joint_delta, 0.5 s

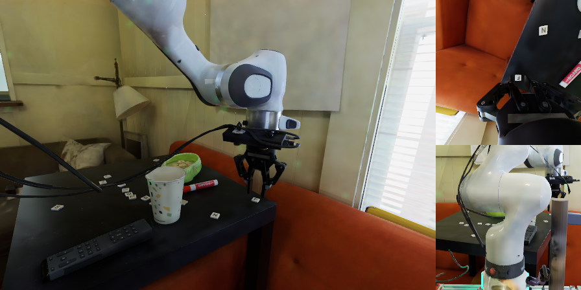R joints -13 30 -6 -97 3 126 -26, 635 -220 34, -2 -1 -100, -10 99 -1, 36. Camera 132 -439 301, 79 56 -26, 58 -81 4

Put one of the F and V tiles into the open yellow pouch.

R496510505512506502491499
